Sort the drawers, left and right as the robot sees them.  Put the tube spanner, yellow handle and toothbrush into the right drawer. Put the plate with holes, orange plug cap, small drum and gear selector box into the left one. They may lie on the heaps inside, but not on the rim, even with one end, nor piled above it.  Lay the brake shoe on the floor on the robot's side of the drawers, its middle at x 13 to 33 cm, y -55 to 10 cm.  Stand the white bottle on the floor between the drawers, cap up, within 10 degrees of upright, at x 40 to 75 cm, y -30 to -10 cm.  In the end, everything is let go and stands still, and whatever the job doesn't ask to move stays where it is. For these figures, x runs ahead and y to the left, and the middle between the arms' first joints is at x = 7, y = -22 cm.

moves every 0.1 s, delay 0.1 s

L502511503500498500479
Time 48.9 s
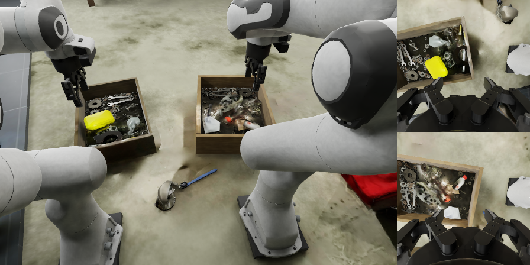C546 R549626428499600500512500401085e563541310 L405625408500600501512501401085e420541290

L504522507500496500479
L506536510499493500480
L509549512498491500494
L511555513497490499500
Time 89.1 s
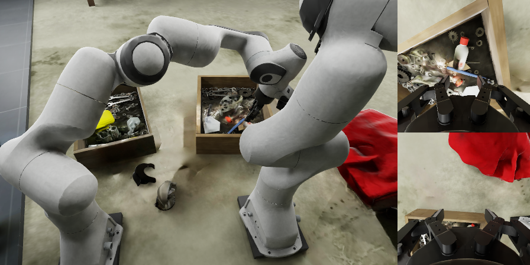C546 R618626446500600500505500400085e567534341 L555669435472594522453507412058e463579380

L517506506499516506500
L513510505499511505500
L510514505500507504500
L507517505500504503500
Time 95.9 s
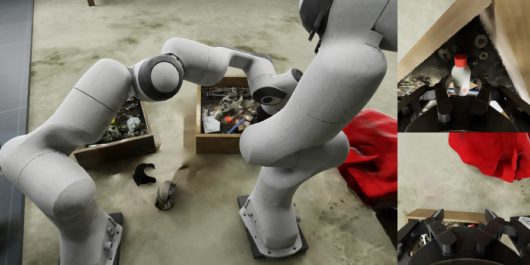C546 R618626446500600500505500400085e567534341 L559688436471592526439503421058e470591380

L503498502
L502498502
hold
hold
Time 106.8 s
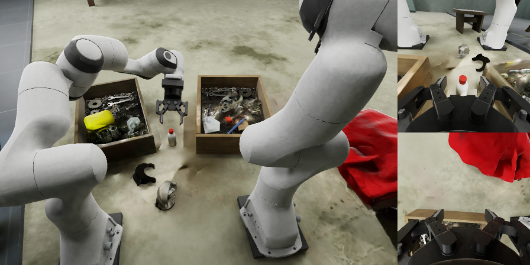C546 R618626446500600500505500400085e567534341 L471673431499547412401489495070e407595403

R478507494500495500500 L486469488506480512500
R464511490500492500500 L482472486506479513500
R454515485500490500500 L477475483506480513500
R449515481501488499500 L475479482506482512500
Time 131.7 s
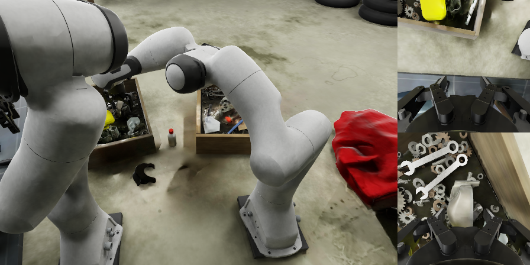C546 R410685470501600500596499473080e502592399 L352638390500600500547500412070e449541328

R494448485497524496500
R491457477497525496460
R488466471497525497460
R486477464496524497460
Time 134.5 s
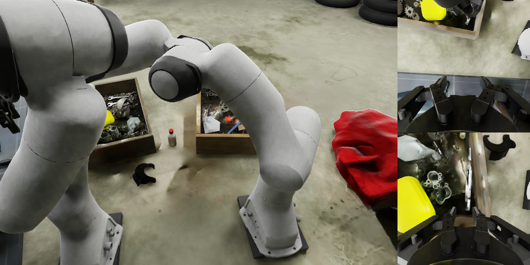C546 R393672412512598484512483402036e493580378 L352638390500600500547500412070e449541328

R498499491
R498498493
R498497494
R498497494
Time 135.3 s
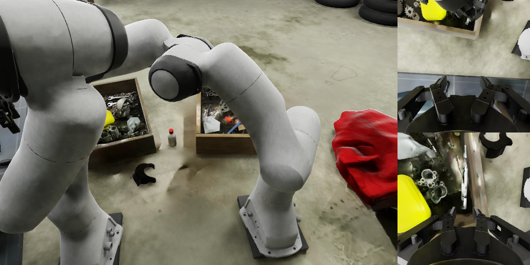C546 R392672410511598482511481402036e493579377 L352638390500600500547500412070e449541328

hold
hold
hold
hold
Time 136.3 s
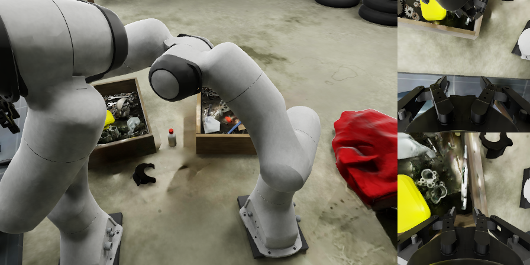C546 R392673410510598482512481403036e493579377 L352638390500600500547500412070e449541328

R500513499
R499514499
R497512500500503500500
R497513499
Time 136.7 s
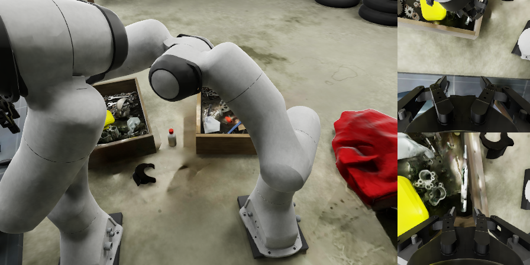C546 R393675410511598482512481403036e493579377 L352638390500600500547500412070e449541328

R497514499
R497515499
R497516498
R497516498
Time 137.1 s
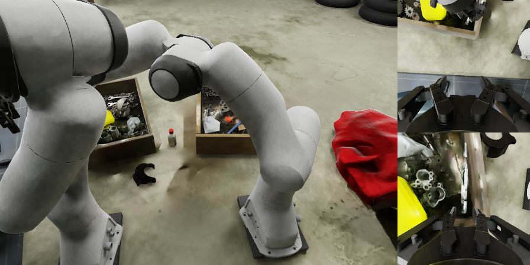C546 R394677409511598482511481403036e493579377 L352638390500600500547500412070e449541328

R497516498
R497515498
R496515498
R496515498
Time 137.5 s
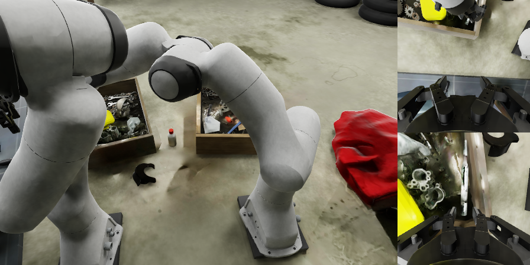C546 R394680409511598482511481403036e493579377 L352638390500600500547500412070e449541328

R496515498
R496516498
R496513498
R496510499
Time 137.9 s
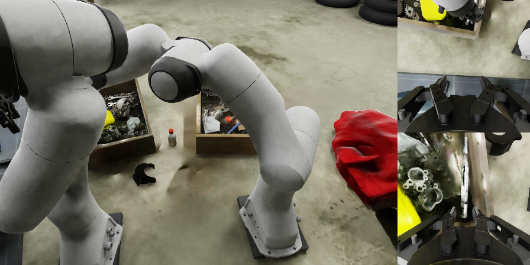C546 R394683408511598482511481403036e492580377 L352638390500600500547500412070e449541328

R496508499
R495506500
R495506500
R495505500
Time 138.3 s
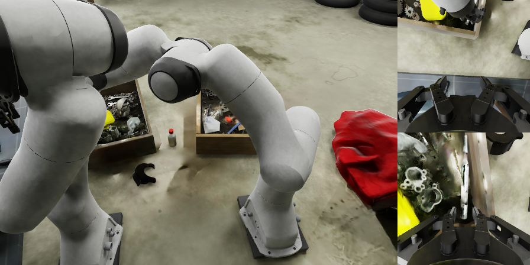C546 R394684408511598482511481402036e492580377 L352638390500600500547500412070e449541328

R496504500
R496504500
R496504500
R496504500
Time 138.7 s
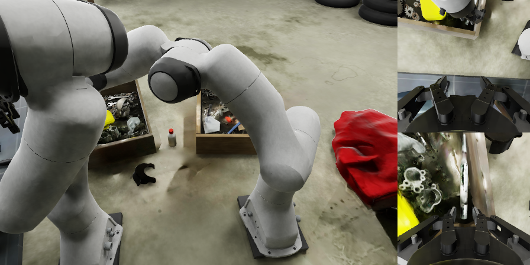C546 R394684408511598482509481402036e492581377 L352638390500600500547500412070e449541328

R496504500
R497504500
R497504500
R498504500
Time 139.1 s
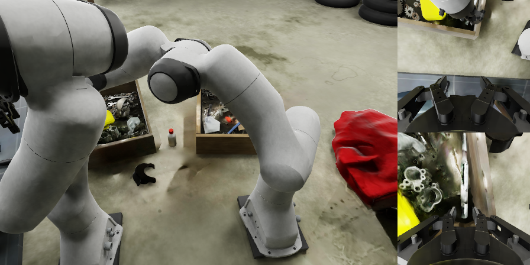C546 R394684408510598482509481402036e492581377 L352638390500600500547500412070e449541328

R498504499
R499503499
R499503499
R499502498
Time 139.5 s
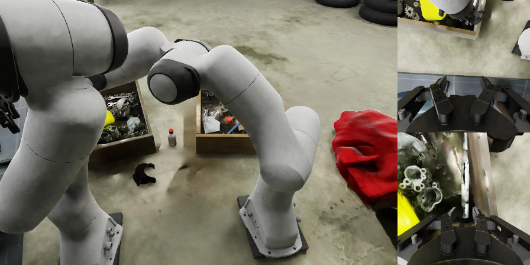C546 R393684409510598482509481402036e492582378 L352638390500600500547500412070e449541328

R499501498
R499499498
R499498498
R500497499
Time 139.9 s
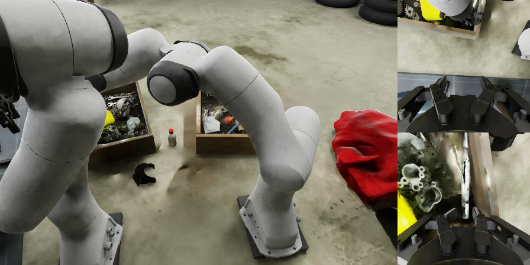C546 R393685408510598482509481402036e491583378 L352638390500600500547500412070e449541328

R501497500
R501497500
R502498500
R502498500
R502498500500500500464
R502498500500500500464
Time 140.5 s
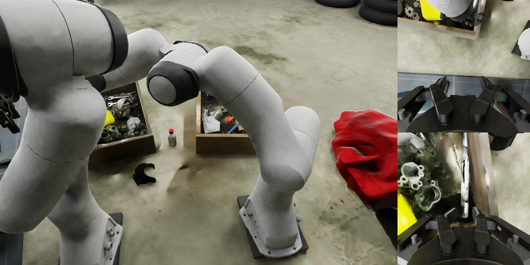C546 R393685408510598482509481402034e491583377 L352638390500600500547500412070e449541328

R502498501500500500466
R502499502500500500481
R503499503500500499482
R503499502500500499482
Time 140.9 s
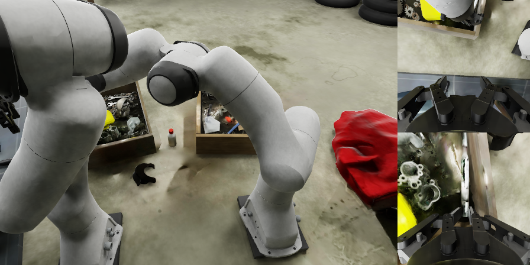C546 R393685408510598482510481402018e491582377 L352638390500600500547500412070e449541328

R503499502500500499482
R503499502
R503499502
R503499502
R502499501
R502499500
R502499500
R502499500
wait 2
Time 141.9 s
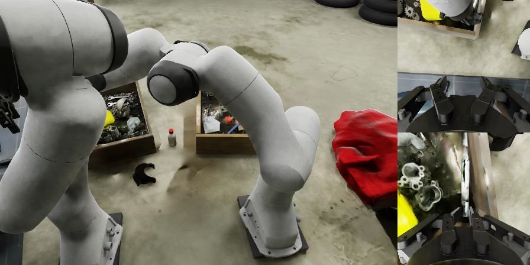C546 R393685408511598482509481402018e491582378 L352638390500600500547500412070e449541328

hold
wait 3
R498494501
R498488503
R496483505
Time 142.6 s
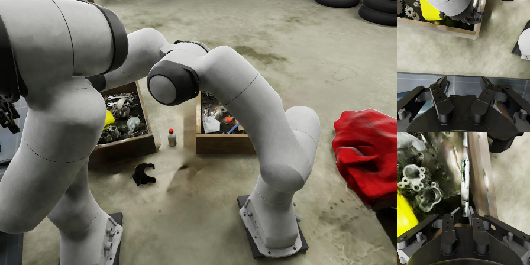C546 R394684408512598482510481402018e491582378 L352638390500600500547500412070e449541328

R495478506
R497467510501497502490
R499457514501495502490
R517452518501490502490
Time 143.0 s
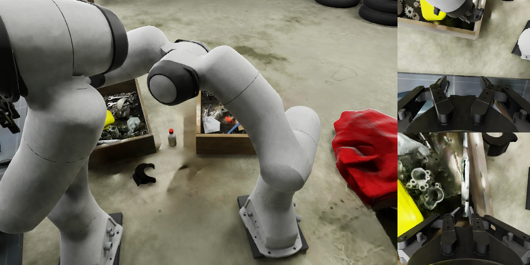C546 R394678410513597482511480403018e493580378 L352638390500600500547500412070e449541328

R534451520500487502490
R546463517500488502490
R555477511500489502490
R557489505500490501490
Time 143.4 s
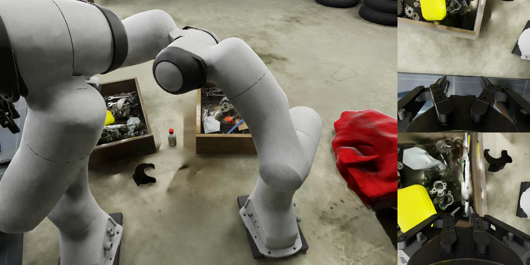C546 R402665417515597482521480404018e498572378 L352638390500600500547500412070e449541328

R556497501501491502490
R555500499501491503490
R553500499502492503490
R554499500502492503490
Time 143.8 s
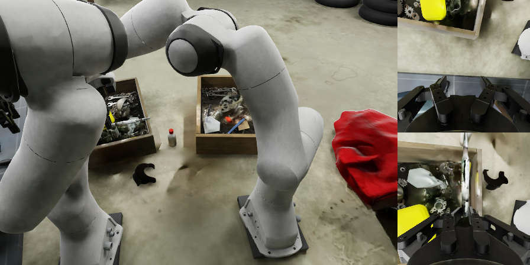C546 R417665418517597483528478406018e507561377 L352638390500600500547500412070e449541328

R555497501502492503490
R553497502502492504490
R554497503502492504490
R554497503502492504490
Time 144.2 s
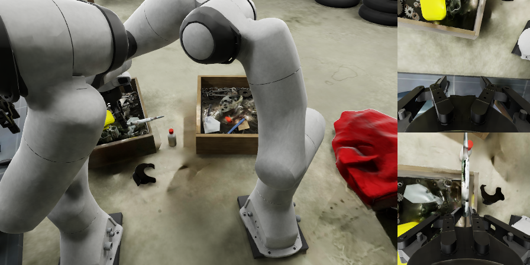C546 R432665419518597483535478409018e515553375 L352638390500600500547500412070e449541328

R553497503502492504490
R553497503502492504490
R553497504503492504490
R552497504503492504490
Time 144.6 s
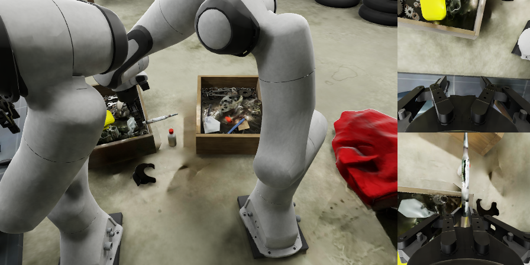C546 R447665420519597484541477412018e523547372 L352638390500600500547500412070e449541328

R552497505503492504490
R553497505503492504490
R552497506503493504490
R553497506503493504490
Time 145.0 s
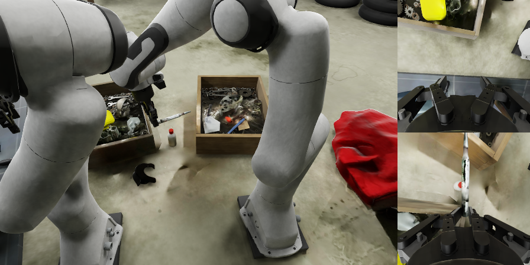C546 R461665421520597485547477415018e531542368 L352638390500600500547500412070e449541328

R553497506503492504490
R551497505503492504490
R551497505503492504490
R551497505503492504490
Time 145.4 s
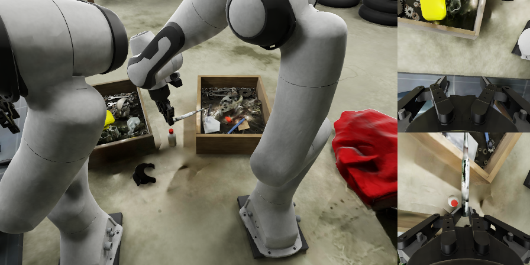C546 R476665422521597486553477419018e538539364 L352638390500600500547500412070e449541328

R551497506503493504490
R551498506503493504490
R551498506504492504490
R550498505504492504490
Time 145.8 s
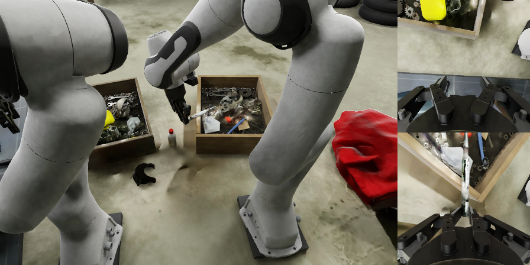C546 R491665424521597487558477422018e544536359 L352638390500600500547500412070e449541328

R550497505504492504490
R550497504503492504490
R549497505503493504490
R549497505503493504490
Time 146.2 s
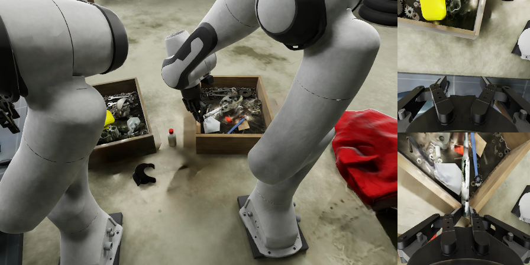C546 R506665425522597488564476427018e550535355 L352638390500600500547500412070e449541328

R549497505504492504490
R548498505504492504490
R548498504504492505490
R548498504504492505490
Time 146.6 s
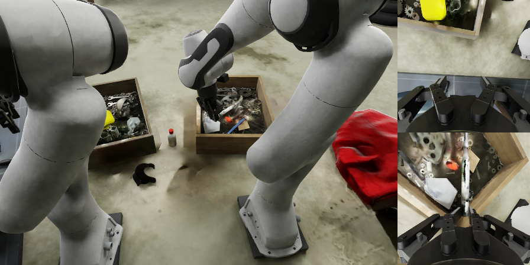C546 R521665427523597490569476431018e555534351 L352638390500600500547500412070e449541328

R548498504504492505490
R547501504504492504490
R546504504503491504490
R544507503503491504490
